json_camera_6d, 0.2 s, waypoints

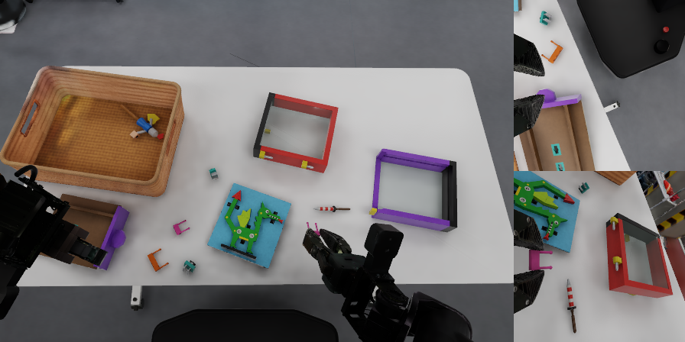R 128 134 799, -27 -39 88, 93 14 35, 25. L -313 154 700, -1 38 92, -92 -37 15, 23. Camera 872, 2 -39 -92
{"right": {"position": [0.128, 0.134, 0.799], "rotation": [0.260, -0.911, -0.319, 0.927, 0.143, 0.347], "gripper": 0.025}, "left": {"position": [-0.313, 0.154, 0.700], "rotation": [-0.400, 0.845, -0.354, -0.916, -0.373, 0.146], "gripper": 0.023}}

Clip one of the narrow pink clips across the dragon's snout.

{"right": {"position": [0.121, 0.124, 0.794], "rotation": [0.397, -0.887, -0.236, 0.885, 0.302, 0.354], "gripper": 0.000}, "left": {"position": [-0.313, 0.154, 0.700], "rotation": [-0.399, 0.846, -0.353, -0.917, -0.372, 0.144], "gripper": 0.024}}
